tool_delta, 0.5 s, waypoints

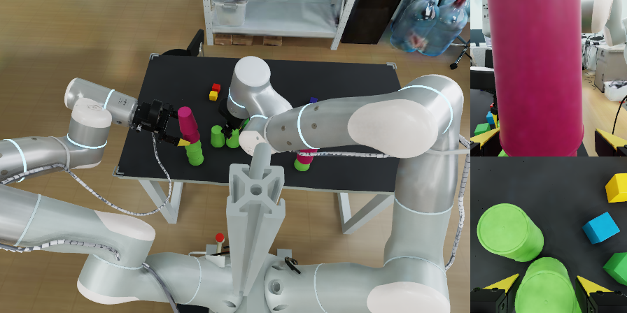R -12 892 631, -23 96 16, 61 1 79, 47. L -161 776 551, 93 34 -14, -15 0 -99, 84. Camera 962, 0 86 51, 100 0 0

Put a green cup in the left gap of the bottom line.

R497503504500500500495 L500500500500500500499
